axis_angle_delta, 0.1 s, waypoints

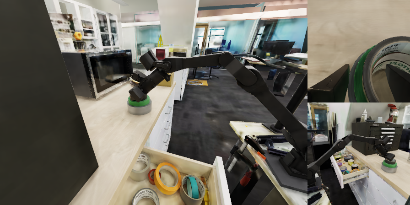R 638 -97 93, 72 0 -69, -1 -100 -1, 40. Camera 381 383 334, 27 -85 -45, -95 -31 1

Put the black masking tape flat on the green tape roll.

position: -2.0 0.0 3.6; rotation: -0.45 -0.84 0.30 0.3; gripper: 4.0
